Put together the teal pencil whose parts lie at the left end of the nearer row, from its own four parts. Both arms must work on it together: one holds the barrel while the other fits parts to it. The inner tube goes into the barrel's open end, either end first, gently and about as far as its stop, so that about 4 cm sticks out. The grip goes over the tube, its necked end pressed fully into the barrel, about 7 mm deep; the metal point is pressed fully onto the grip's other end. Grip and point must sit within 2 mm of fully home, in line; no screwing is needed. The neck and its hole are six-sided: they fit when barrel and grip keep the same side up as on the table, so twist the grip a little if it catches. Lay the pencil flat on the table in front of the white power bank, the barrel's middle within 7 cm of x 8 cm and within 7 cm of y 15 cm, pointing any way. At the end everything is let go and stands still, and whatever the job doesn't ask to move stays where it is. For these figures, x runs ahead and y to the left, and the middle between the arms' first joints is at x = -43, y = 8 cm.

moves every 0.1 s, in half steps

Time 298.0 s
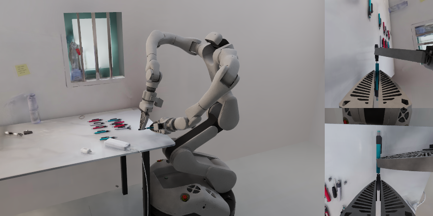C521 R471696674476596488542499409009e489575760 L484696680441539571487409540009e572588601

R499498502
hold
hold
R496496499
R496496499
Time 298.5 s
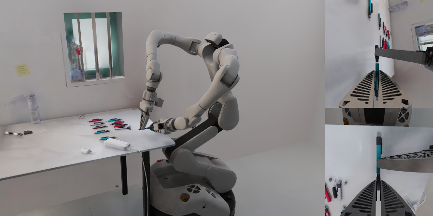C521 R471696674476596488542499409009e489575760 L485696680441539571487409540009e572588601

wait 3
R500500500
R502500501
R504500501498498499492
R504500501
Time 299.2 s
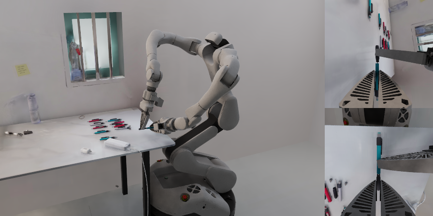C521 R471696675476596488542499409009e489575761 L485696680441539571487409540009e572588601

R502500501496500499492
R504502501
R504502501496498499492
R504502499
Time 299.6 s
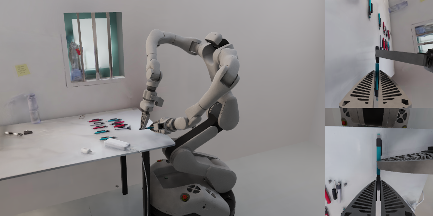C521 R472696675477596486542496409009e488575763 L485696680441539571487409540009e572588601

hold
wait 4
R500502500
R500504500
hold
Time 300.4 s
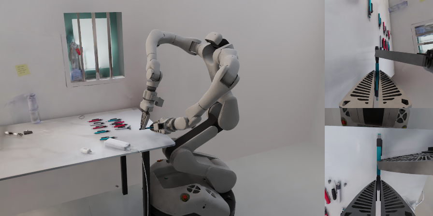C521 R472696675477596485543496410009e488575763 L485696681441539571488409540009e572588601

hold
R500504500
R500504500
R500504500
hold
hold
hold
hold
hold
R502500501
R502498501
hold
R503498499
hold
hold
hold
hold
R500498500
R498496499
R498496499
R498496499
R498496499
R498496499
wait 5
R502500501
hold
R504500501
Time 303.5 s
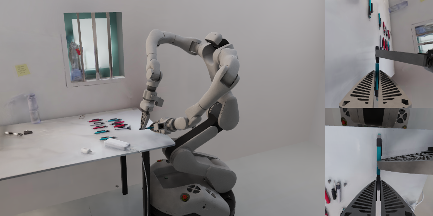C521 R472696675477596485543496410009e488575763 L485696680441539571487409540009e572588601

hold
hold
hold
hold
R502502501
hold
R502504501
R502504501
R501504503
R501506503
R502506501
R502504501
R502504501
R502504501
R502504501
R502504501
R502504501
hold
hold
hold
hold
hold
hold
R501502503
R501502503
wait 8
R502502501498500499492
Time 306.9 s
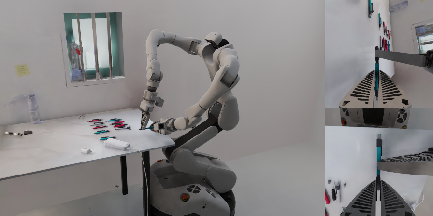C521 R472696675477596485543496410009e488575764 L485697680441540571487409540009e572588601

R502502501496500499492
R503502503495500496492
hold
R503500503497500497492
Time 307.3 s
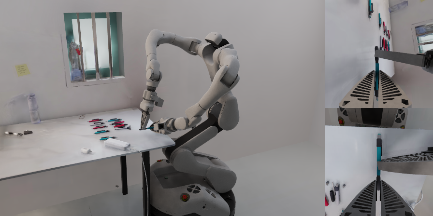C521 R472696675478596482542493410009e488575766 L485697680441539571487409540009e572588601

R504500501495500496492
hold
R504500501496500499492
R504500501494498498492
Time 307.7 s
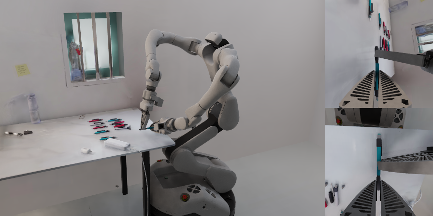C521 R472697675479595479542489410009e487575768 L485697680441539571487409540009e572588601

R504500501495498496492
R506498502
R504498501
R504498501
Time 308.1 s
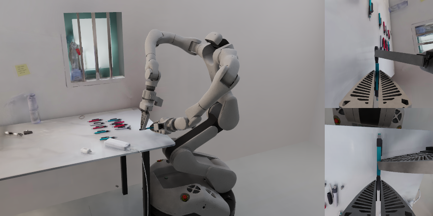C521 R472697675480595477542487410009e487575770 L485697681441539571487409540009e572588601

R504498501
R504500501
R504500501
R504498501
R504498501
hold
R502498501
R500496500
R500496500
R500496500495500496492
R499496502491500495492
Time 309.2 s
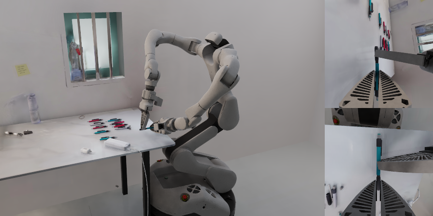C521 R472696675482595475543485411009e487575771 L485697681441539571487409540009e572588601

R499496502491500495492
R497496501491502497492
R497496501491502497492
R497496501491500495492
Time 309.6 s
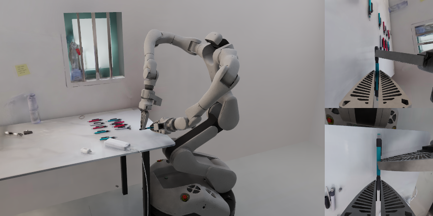C521 R472696675484594469542478412009e487576777 L485696681441539571488409540009e572588601

R498496499491500495492
R500498500491500495492
R499498502491500497492
R497498501491500497492
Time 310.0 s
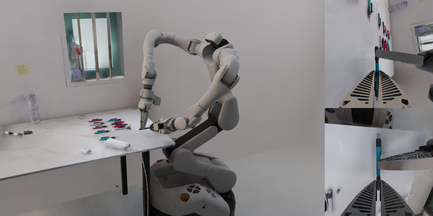C521 R472696675487592463541471413009e487577781 L485696681441539571488409540009e572588601

R497498501495502496492
hold
hold
hold
hold
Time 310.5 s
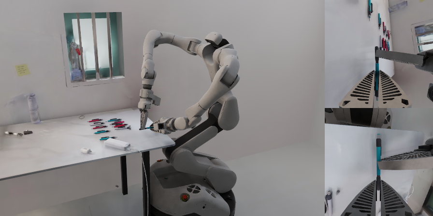C521 R472696675488592462540470414009e487578783 L485696681441539571488409540009e572588601

hold
hold
hold
hold
R500500500
R500502500
R503502499
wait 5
R502502501
hold
R502502501
R502504501
R502504501
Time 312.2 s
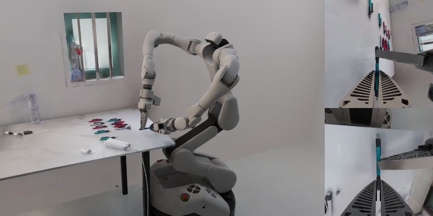C521 R472696675488592462540470413009e487578783 L485697680441540571487409540009e572588601

R502504501
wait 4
R501502503
R503502503
R503502503
R503502503
R503502503
R504502506
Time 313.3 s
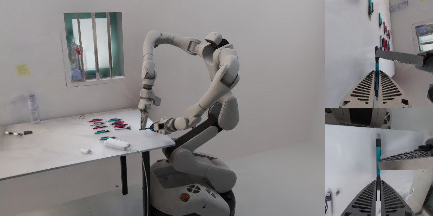C521 R472696675488592462540470414009e487578783 L485697681441540571487409540009e572588601

R504502506
R503502503
R503500503
R503500503
R503500503
R503500503 L496498499
R503500503
R503500503
R503502503
R503502503504500501492
R503502503
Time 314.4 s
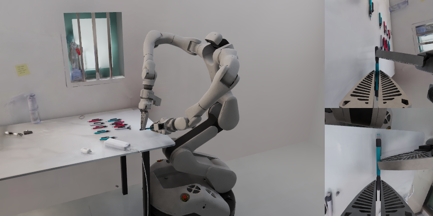C521 R473697675487592462540470413009e487578782 L485697681441540571487409540009e572588601

R502500505506500502492 L498498499
R502500505 L496496499
R503500503506500502492 L496496499
R503500503506500502492 L496496499
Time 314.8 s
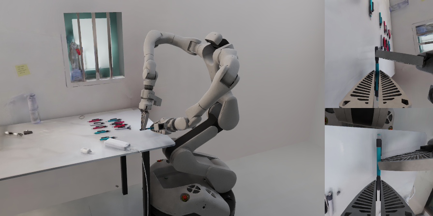C521 R473697675486593465541473413009e487577781 L485697681442540571487409540009e572588601

R501500503506500500492 L496496499
R501498504506500500492 L494496498
R501498504 L494496498
L494496498
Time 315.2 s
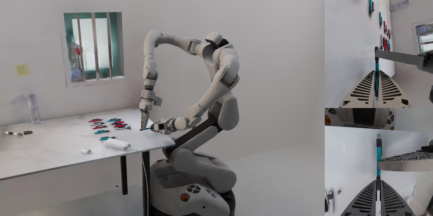C521 R473697675485593467541476412009e487577779 L485697681442540571487409540009e572588601

L494496498
L494496498
L494496498
L494496498
L494496498
L494496498
L494496498
R501498503 L494496498
R501498504 L494496498
R502498505 L494496498
R502498505502502501492 L494496498
R504498506 L494496498
R504498506 L494496498
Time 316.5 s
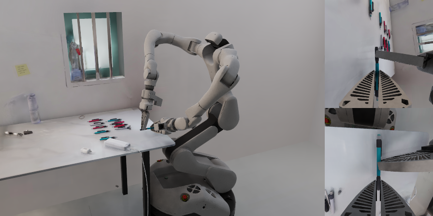C521 R473697676484593468541476412009e487577779 L485697681442540571487409540009e572588601

R505498504 L494496498
R503498503500502500492 L494496498
R505496504 L494496498
R505496504 L494496498
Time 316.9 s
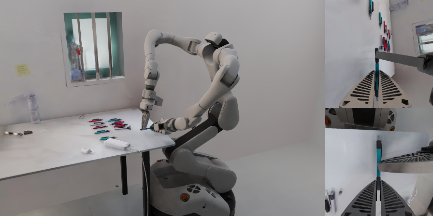C521 R474697676484593468540476411009e487577779 L485697681442540571487409540009e572588601

R503498503 L494496498
R501498503 L494496498
L494496498
L494498498
L494498498
L494496498
L494496498
L494498498
R503498503499500502492 L494498498
R503498503 L494498498
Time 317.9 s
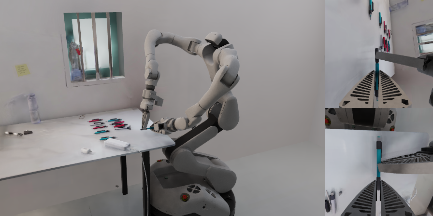C521 R474697676483593468540476411009e487577779 L485697681442540571487409540009e572588601

R505498504 L494498498
R505498504500502500492 L494496498
R504498506 L494496498
R504498506 L494498498
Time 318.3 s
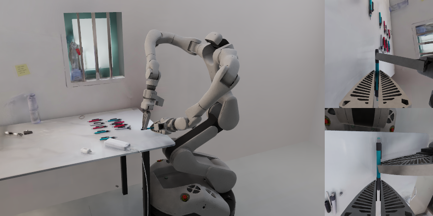C521 R475697676483593467539476411009e487576780 L485697681442540571487409540009e572588601

R503498503501500503492 L494496498
R503498503 L494498498
R503498503 L494498498
R503498503 L494498498
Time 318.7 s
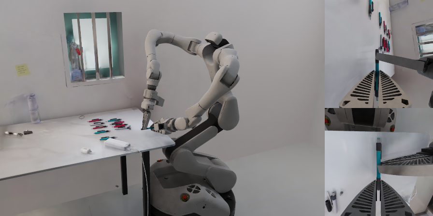C521 R475697677481593467539477411009e487576780 L485697681442540571487409540009e572588601

R503498503 L494498498
R503498503 L494498498
R503498503 L494498498
R503498503 L494498498
R503500503 L495498496
R503500503 L495498496
R501498503500500500516 L495498496
R499498502500500500516 L495498496
R497496501500500500514 L495498496
R490492499
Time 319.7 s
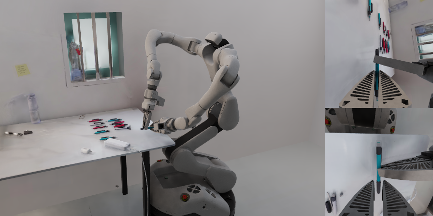C521 R476697677482593468540477411023e487576780 L485696681441539571488409540008e572588601

R485478499500502500528
R480464497500502500527
R468460512499502502516
R463466531
